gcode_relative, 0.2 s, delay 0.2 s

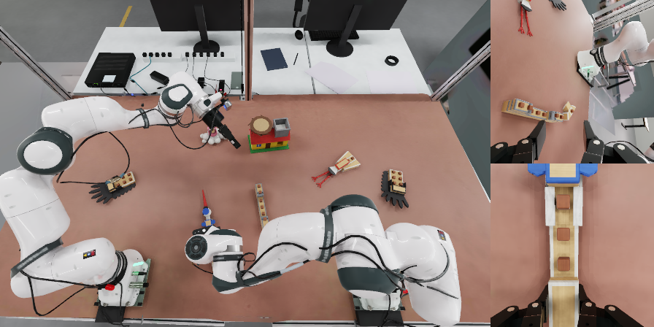R 57 148 21, 2 0 -100, 26 -96 0, 33. L 452 45 301, -60 -66 -46, -52 -11 85, 46. Camera 1 -1 1046, 44 1 -90, 1 -100 -1

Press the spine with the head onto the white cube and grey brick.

T1 G91 G1 X0.1 Y-1.0 Z2.4 A0.0 B0.0 C0.0 S0.0
T2 G91 G1 X0.0 Y0.0 Z0.0 A0.0 B0.0 C0.0 S46.9
